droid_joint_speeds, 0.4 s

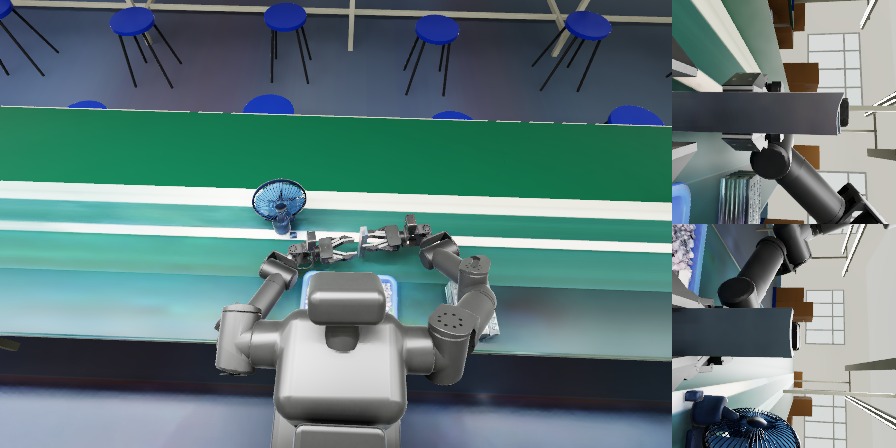R joints -54 -35 94 -55 -77 -41 75, 426 -76 138, -18 98 0, 98 18 1, 33. L joints -14 18 -32 -74 21 -16 -56, 420 -34 100, 17 -98 0, -98 -17 0, 49. Camera -159 9 1306, 49 2 -87, 4 -100 1

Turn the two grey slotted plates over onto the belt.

[0.00, 0.00, 0.00, 0.00, 0.00, 0.00, 0.00, 1.00, -0.05, -0.02, -0.10, 0.03, 0.01, -0.02, 0.09, 0.56]
